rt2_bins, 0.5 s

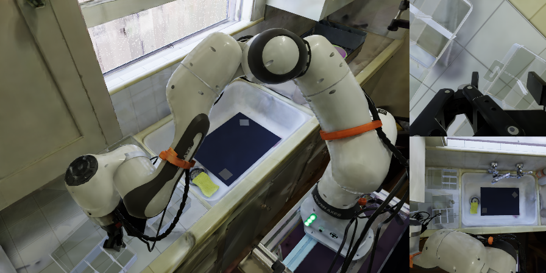R 351 526 103, 2 -4 -100, -69 73 -4, 61. Camera -49 565 868, 51 -46 -73, -67 -74 0

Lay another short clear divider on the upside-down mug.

0 125 83 130 128 129 176 77
